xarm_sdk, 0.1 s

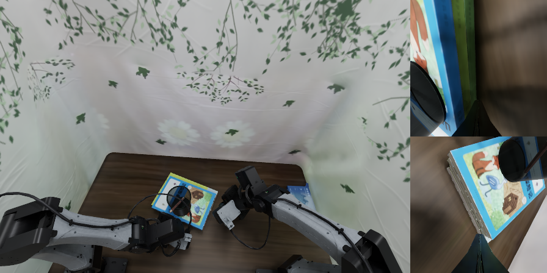R 213 -97 106, 18 57 -80, 58 60 56, 0. L 162 86 34, 60 -20 -78, -73 26 -63, 0. Camera -112 -33 826, 68 2 -73, 6 -100 3
right.set_servo_cartesian([213.2, -97.2, 105.8, 145.2, -12.6, 144.7])
right.set_gripper_position(0)
left.set_servo_cartesian([162.0, 86.4, 34.1, -141.0, 0.3, -109.2])
left.set_gripper_position(0)

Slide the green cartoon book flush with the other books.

right.set_servo_cartesian([206.3, -105.3, 94.4, 147.3, -13.4, 143.1])
left.set_servo_cartesian([170.6, 83.0, 35.4, -141.0, 0.4, -109.5])
